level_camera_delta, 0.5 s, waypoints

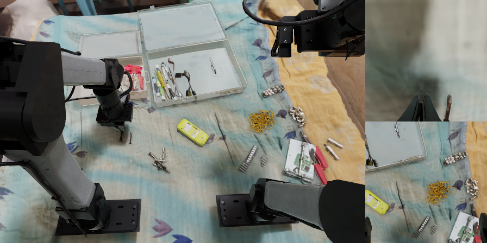R 244 283 324, -1 88 47, 100 0 2, 98. L -196 605 307, 0 100 -9, 100 0 5, 5. Camera 629, 2 88 48, 100 -2 0

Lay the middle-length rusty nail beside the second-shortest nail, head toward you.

R500500500 L500504498498500500495
